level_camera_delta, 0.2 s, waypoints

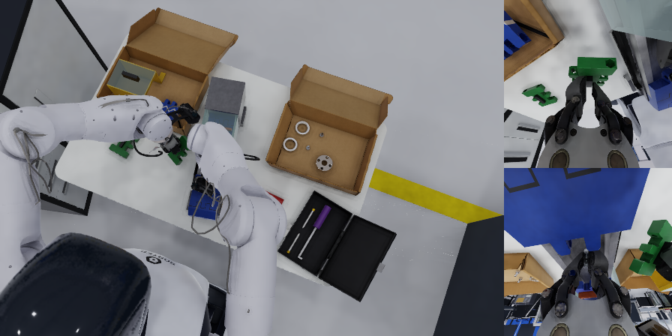R -110 1241 354, -4 100 7, -94 -7 35, 7. L -236 1228 385, 11 99 -4, 66 -10 -74, 10. Camera 1321, 1 97 25, 100 -1 0

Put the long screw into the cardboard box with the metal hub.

R500500500500500500493 L500500500500500500490
